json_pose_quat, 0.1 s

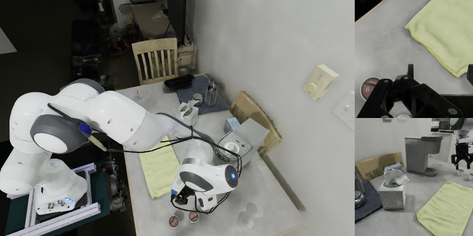R 470 -202 115, -38 34 -86, 70 71 -3, 76. Camera 361 -472 954, 23 61 -76, 93 -36 0
{"arm": {"position": [0.470, -0.202, 0.115], "rotation": [0.250, -0.370, -0.891, -0.086], "gripper": 0.076}}

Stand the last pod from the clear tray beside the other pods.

{"arm": {"position": [0.438, -0.095, 0.131], "rotation": [0.168, -0.397, -0.899, -0.074]}}
